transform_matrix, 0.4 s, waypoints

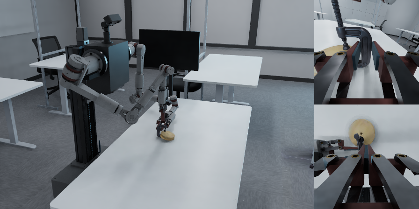R 386 -33 142, 1 0 -100, 0 -100 0, 0. L 354 -9 61, -2 -99 -11, -98 0 18, 21. Camera 954 -1671 865, -33 88 -34, 94 35 0
right matrix: 1.000 0.003 0.012 0.386 0.003 -1.000 -0.002 -0.033 0.012 0.002 -1.000 0.142; gripper: 0.000
left matrix: 0.183 -0.983 -0.025 0.354 -0.117 0.003 -0.993 -0.009 0.976 0.185 -0.115 0.061; gripper: 0.021

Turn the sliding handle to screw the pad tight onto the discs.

right matrix: 1.000 0.003 0.011 0.382 0.003 -1.000 -0.007 -0.010 0.011 0.007 -1.000 0.141
left matrix: 0.196 -0.980 -0.030 0.354 -0.150 0.000 -0.989 -0.008 0.969 0.198 -0.147 0.058; gripper: 0.000
